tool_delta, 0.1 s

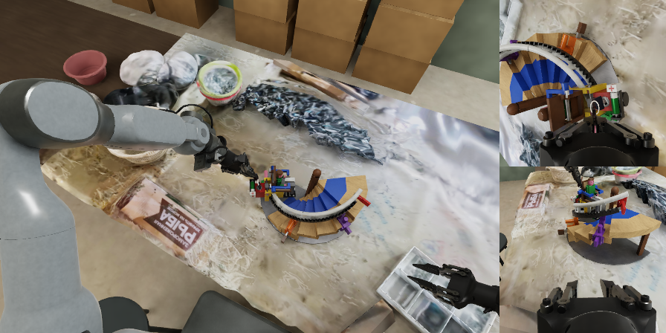R 419 780 170, -62 62 48, 61 0 79, 36. L 15 811 469, 61 80 2, -79 60 11, 5. Camera 949, 0 85 53, 100 0 0

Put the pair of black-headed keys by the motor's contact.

R500500500500500500501 L491497504503518527495
